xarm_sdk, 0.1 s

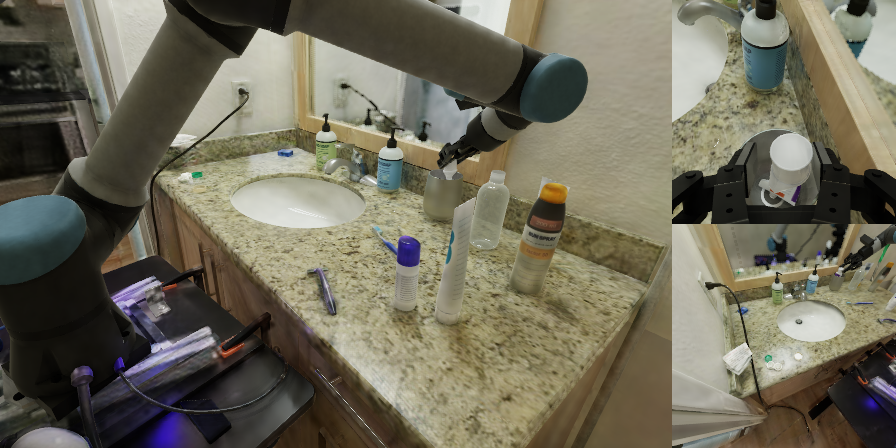R 673 -360 147, 49 57 -67, 82 -57 11, 40. Camera -158 -519 379, 78 43 -45, 49 -87 1
arm.set_servo_cartesian([673.2, -359.9, 147.2, 170.5, -47.4, 62.2])
arm.set_gripper_position(402)

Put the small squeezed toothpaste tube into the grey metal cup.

arm.set_servo_cartesian([672.9, -359.7, 144.2, 171.2, -47.6, 61.7])
arm.set_gripper_position(422)
